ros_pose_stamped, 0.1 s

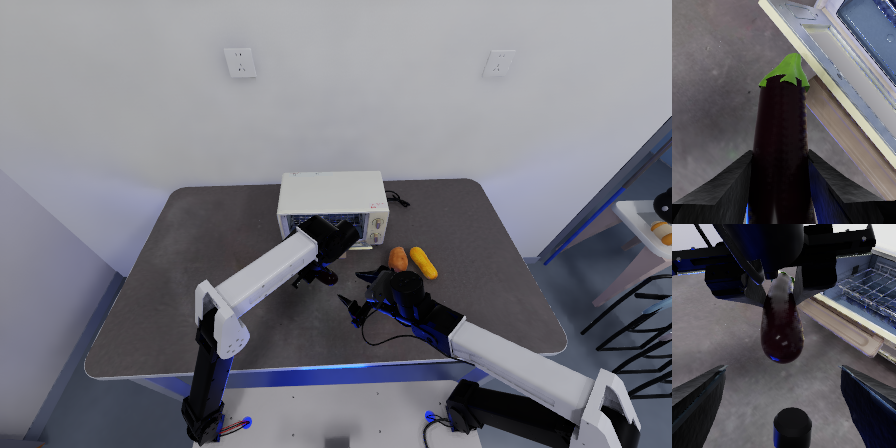R 264 -47 204, 58 71 -39, 77 -63 0, 75. L 350 61 175, 38 27 -88, 76 -63 14, 34. Camera -83 3 848, 66 -2 -75, -4 -100 0
right_pose: {position: {x: 0.2636, y: -0.0468, z: 0.2041}, orientation: {x: -0.753, y: -0.357, z: -0.499, w: 0.238}}
right_gripper: {position: 0.0749}
left_pose: {position: {x: 0.3499, y: 0.0613, z: 0.1754}, orientation: {x: -0.872, y: -0.426, z: -0.239, w: 0.039}}
left_gripper: {position: 0.0340}

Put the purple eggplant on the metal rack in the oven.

right_pose: {position: {x: 0.2752, y: -0.0306, z: 0.1977}, orientation: {x: -0.753, y: -0.357, z: -0.499, w: 0.238}}
right_gripper: {position: 0.0761}
left_pose: {position: {x: 0.3500, y: 0.0610, z: 0.1753}, orientation: {x: -0.872, y: -0.426, z: -0.239, w: 0.039}}
left_gripper: {position: 0.0000}
